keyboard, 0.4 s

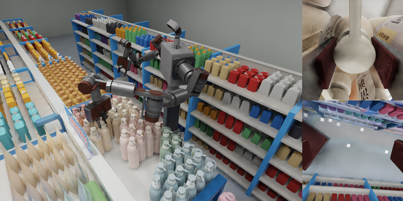R -299 833 1709, -28 96 -9, -76 -16 63, 84. L -287 721 809, 1 100 0, -55 0 -84, 33. Base. Camera 932, 0 56 83, 100 0 0

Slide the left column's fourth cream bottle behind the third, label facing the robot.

L> d1 r10 s1 x9
